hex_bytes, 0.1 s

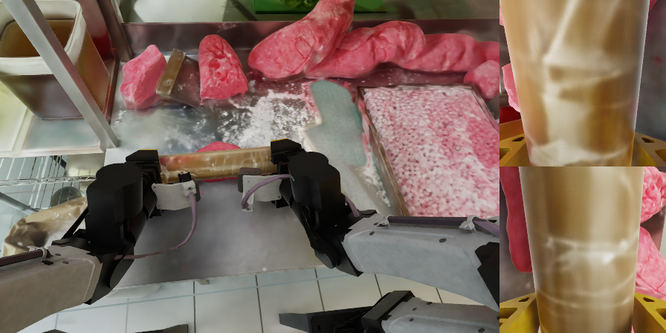R 81 504 277, -28 50 82, -7 -86 50, 58. L -162 514 252, 5 53 84, 8 84 -54, 58. Camera 561, 5 89 46, 100 -5 0

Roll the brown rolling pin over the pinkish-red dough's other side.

7FE7CB7E38017F67F7D088008317E98027FC80CCF2
